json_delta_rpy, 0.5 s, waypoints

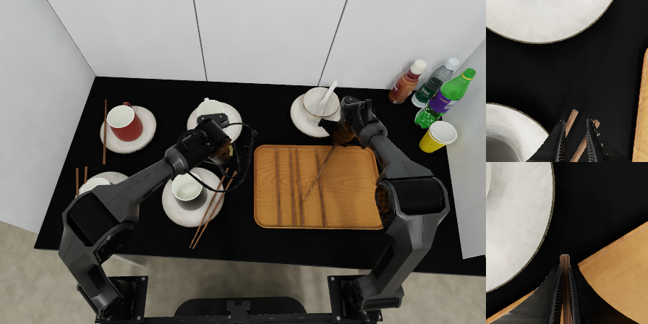R 433 -302 49, 25 -10 -96, -52 -85 -4, 5. L 344 38 93, 24 -7 -97, 7 -99 9, 16. Camera -25 -16 832, 44 0 -90, 0 -100 0

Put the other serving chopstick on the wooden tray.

{"right": {"position": {"x": -20.2, "y": 28.3, "z": 0.6}, "rotation": {"roll": -1.4, "pitch": 1.7, "yaw": 22.8}, "grip": 0.00}, "left": {"position": {"x": 26.4, "y": 82.5, "z": 7.7}, "rotation": {"roll": 2.0, "pitch": 2.4, "yaw": 1.0}}}
